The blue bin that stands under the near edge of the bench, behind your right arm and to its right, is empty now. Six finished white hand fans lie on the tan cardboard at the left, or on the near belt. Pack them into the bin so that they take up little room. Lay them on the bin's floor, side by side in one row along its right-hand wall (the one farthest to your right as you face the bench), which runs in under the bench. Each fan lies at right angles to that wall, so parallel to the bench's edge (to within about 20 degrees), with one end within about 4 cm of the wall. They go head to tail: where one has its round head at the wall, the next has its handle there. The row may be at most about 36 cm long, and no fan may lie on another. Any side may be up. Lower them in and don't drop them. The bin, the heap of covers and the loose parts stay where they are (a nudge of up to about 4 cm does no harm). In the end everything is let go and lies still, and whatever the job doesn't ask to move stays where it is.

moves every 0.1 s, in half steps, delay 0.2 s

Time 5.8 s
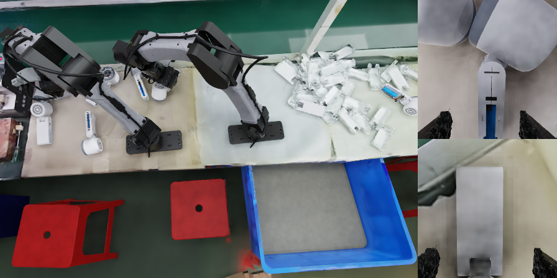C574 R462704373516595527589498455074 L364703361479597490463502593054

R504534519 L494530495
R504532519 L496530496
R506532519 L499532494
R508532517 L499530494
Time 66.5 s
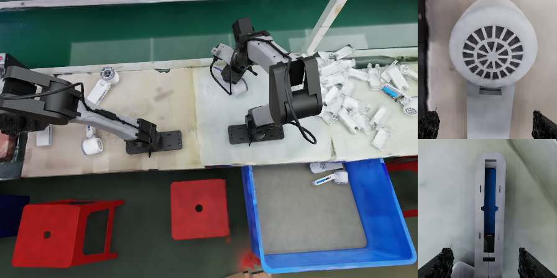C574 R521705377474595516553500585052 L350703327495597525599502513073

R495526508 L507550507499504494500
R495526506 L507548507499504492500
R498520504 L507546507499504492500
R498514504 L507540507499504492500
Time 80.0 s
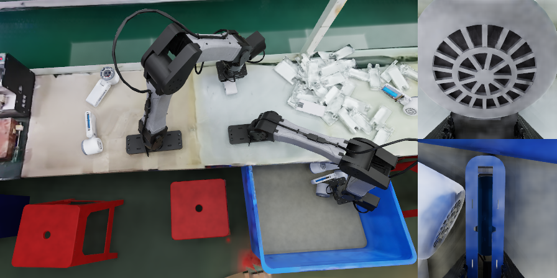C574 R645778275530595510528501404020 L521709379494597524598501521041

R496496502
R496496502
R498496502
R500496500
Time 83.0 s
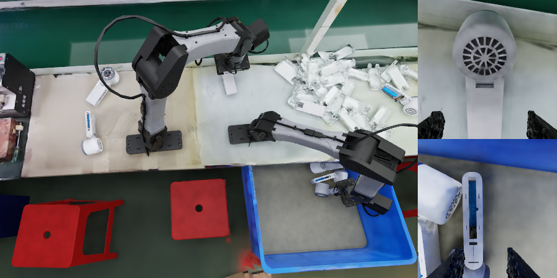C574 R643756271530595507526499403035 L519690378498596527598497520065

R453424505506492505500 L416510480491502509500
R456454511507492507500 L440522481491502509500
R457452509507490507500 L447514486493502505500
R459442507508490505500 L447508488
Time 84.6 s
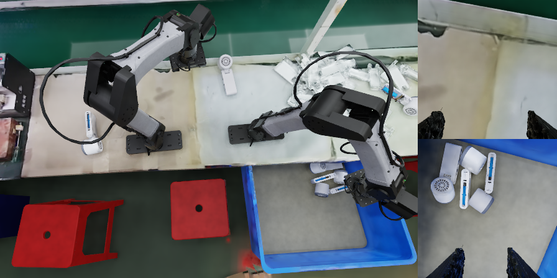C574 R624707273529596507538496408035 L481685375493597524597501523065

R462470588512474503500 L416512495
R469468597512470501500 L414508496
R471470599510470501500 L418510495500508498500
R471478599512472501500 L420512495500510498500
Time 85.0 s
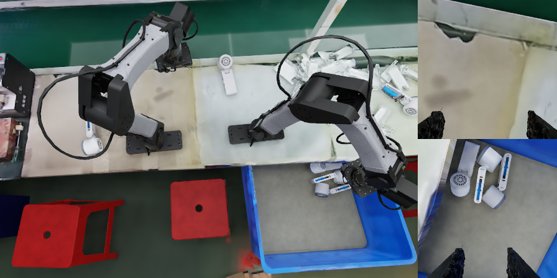C574 R619701282527596510546496411035 L469684374492597523597502525065

R471484601512472503500 L422512493500510496500
R473486602510472501500 L422510491502512496500
R474488602510472501500 L425510490502512496500
R473488600510474503500 L427510484502514496500
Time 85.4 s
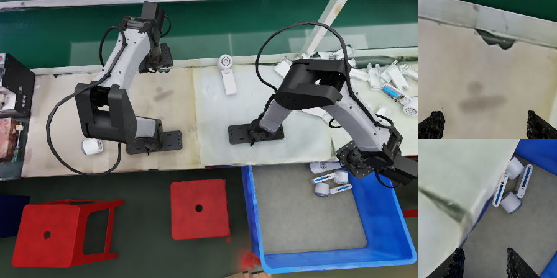C574 R615696296526596514557496418035 L453684373492597522596502527065

R475488598510476503500 L430510478502514496500
R473490596509478505500 L430510474502514496500
R471490597509480505500 L436510465504514496500
R469490595509482507500 L438510457502514496500
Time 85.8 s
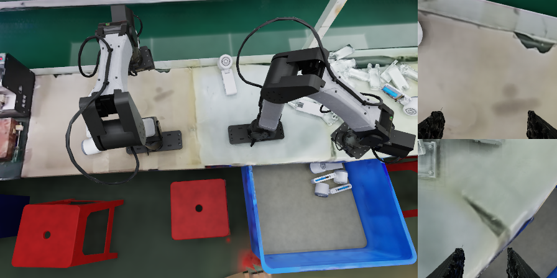C574 R611693311524595517569495428035 L439684370492597522596502528065

R467490593509484507500 L443512451502514496500
R466492589507484509500 L448512446500514496500
R462494586507484509500 L455514439500516496500
R460494584505484509500 L459514435501516494500
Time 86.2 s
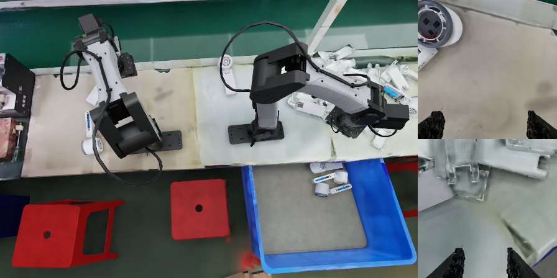C574 R608690326522595522578496437035 L425683363491597524596502529065

R457496582503486508500 L465512432501516494500
R453496577501486508500 L472512430501516494500
R454498573501486508500 L476512429501516494500
R450500569499486510500 L478512429503516492500
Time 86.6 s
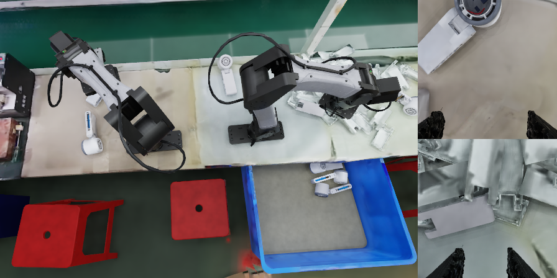C574 R602688341519594527586497448035 L415683351490597523595503530065

R448500567499486508500 L478512429503518492500
R446502564497486508500 L477510433505518492500
R443502562497488508500 L475510437505518492500
R441504558495488506500 L469504438507518495500
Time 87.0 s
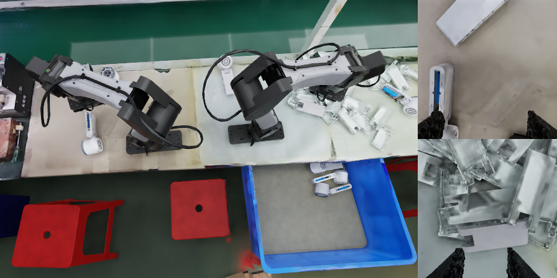C574 R593686353515594530592498460035 L409684337491597521595502530065

R439506556495488506500 L462498441508516499500
R438508551495490506500 L462496441508516499500
R436508547496490504500 L462498443508516499500
R435508545496490504500 L464498444510514499500
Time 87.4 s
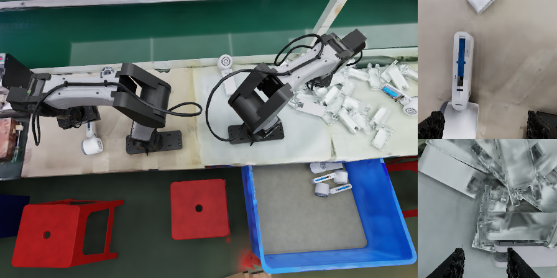C574 R582686364510595531596499472035 L402685324493598520596501529065

R431508541496488504500 L479500468510512499500
R431506537496488502500 L493500493510512499500
R430508532496488502500 L505500513510510497500
R429506526498490500500 L504500515510506497500
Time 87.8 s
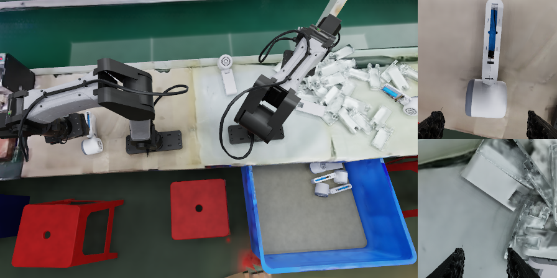C574 R569686371504595531599501484035 L397684315493598520596502526065

R427508522498490500500 L504500515508504497500
R427506520498490500500 L504502515508502497500
R426506518498488498500 L503502512508502497500
R426506514498488498500 L503502508506502497500
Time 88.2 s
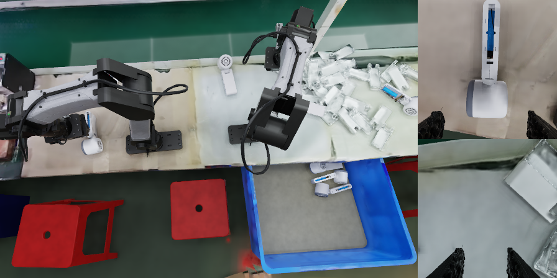C574 R555686375500595531600501497035 L397684315493597522597501524065

R424508510498490498500 L502502504
R427506506500490498500
R427506504500492498500
R435506505500494496500
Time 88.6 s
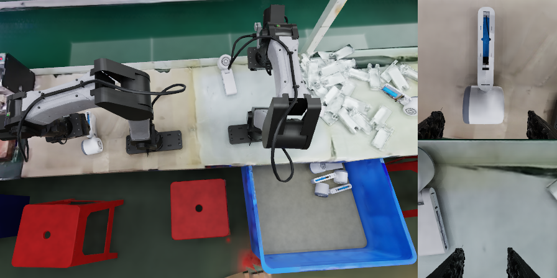C574 R541687375496595529599502510035 L397685317495597525597499523065

R453504509502498496500
R463504510502500496500
R470506513502502496500
R470506515502500496500
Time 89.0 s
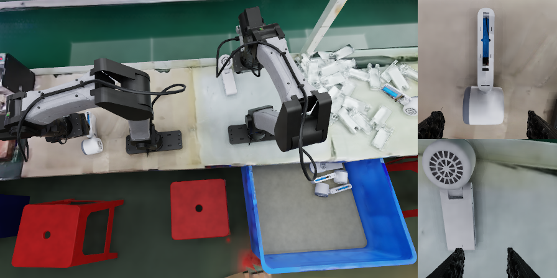C574 R531687373494596529598501517035 L397685317495597525597499523065

R474506517502500496500
R478506518
R480504520502500498500
R482504520
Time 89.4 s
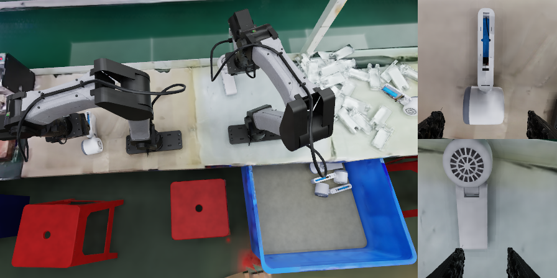C574 R526687372493596528598501520035 L397685317495597525597499523065

R481502522502500496500
R477502522502498496500
R481502522
R487498525
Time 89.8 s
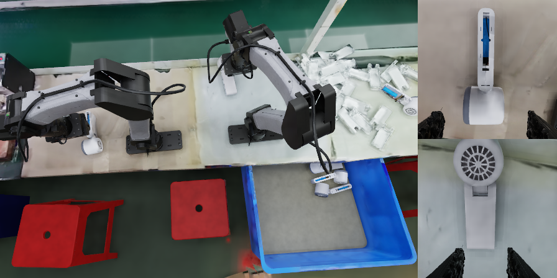C574 R523688371493596527598501522035 L397685317495597525597499523065

R493496527506502499500
R493496527506502499500
R495496528506502499500
R495494524506502499500
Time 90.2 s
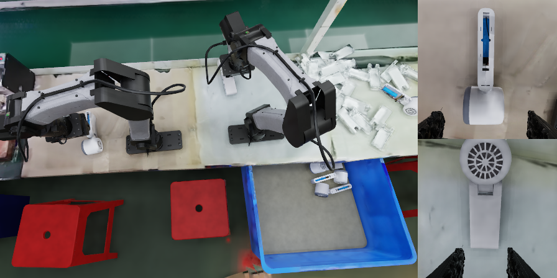C574 R522689371493596527597501522035 L397685317495597525597499523065

R496490520
R496490514
R497494506
hold
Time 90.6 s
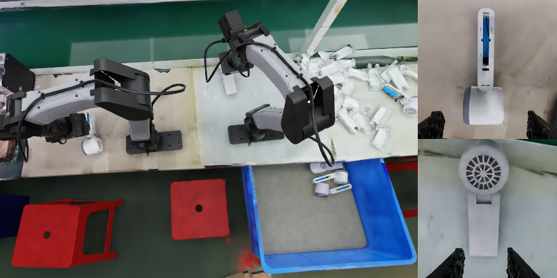C574 R522688374494595529598500521035 L397685317495597525597499523065

hold
hold
R495530508498500500538 L497528510498500500488
R492556519498500500538 L496556518498500500488
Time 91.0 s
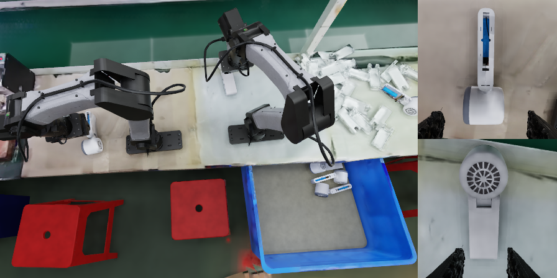C574 R522688374494595530598500521035 L397685317495597525597499523065

R492582521498500500520 L493582523498498500493
R494592515 L493592523
R496582514 L484580518498494504500
R496564516 L478566514499494508500
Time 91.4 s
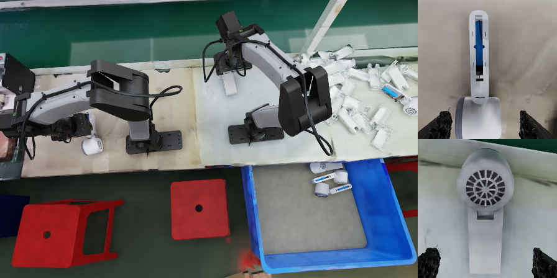C574 R521697377495596528598499521073 L399693320499597525598496521054

R497548512 L479548510499494508500
R499542506 L485542508499496508500
R502538498 L489538509497496506500
R505540492 L495538508
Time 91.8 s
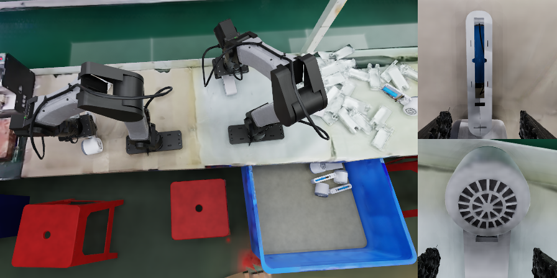C574 R519704380494595530598499521073 L396700322497597525598498522054

R505538491 L497538508
R505536491 L497534506
R507534489 L499534506
R508534487 L499534506
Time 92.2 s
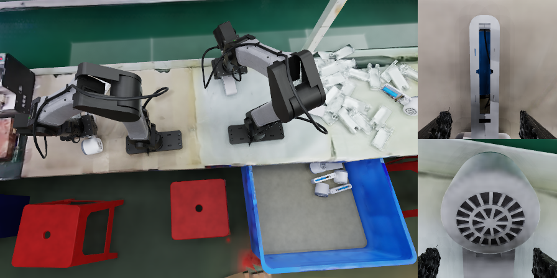C574 R519707381494595531598500521073 L396704323496597525598498522054

R508532485 L500530504
R508528485 L502524502
R510524483 L502518500
R510522483494498499500 L504516500
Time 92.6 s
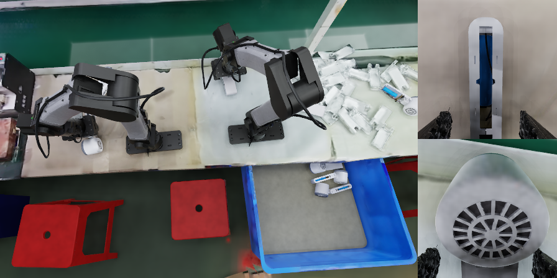C574 R518709382494595532598500521073 L395706324495597525598499522054

R510522481494498499500 L506516501
R510522479492498499500 L506516501
R508518483494498499500 L504512500
R503508490 L500506500
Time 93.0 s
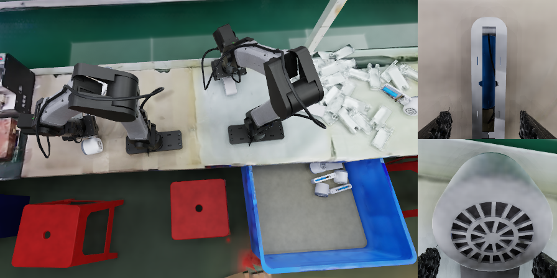C574 R519710381494595531598499521073 L396708324495597525597499522054

R501504494
hold
hold
hold
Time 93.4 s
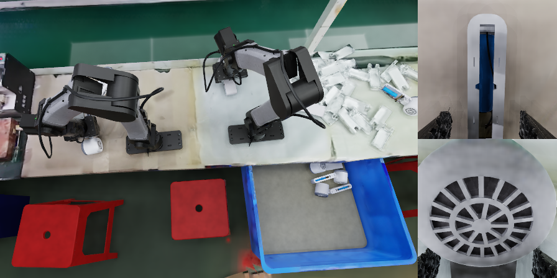C574 R520711380495595530598499521073 L395708324495597524597500523054

hold
R498500500500500502460 L502500500500500500460
R498500500500500500460 L502500500500500500460
R498500500500500500460 L502500500500500500465
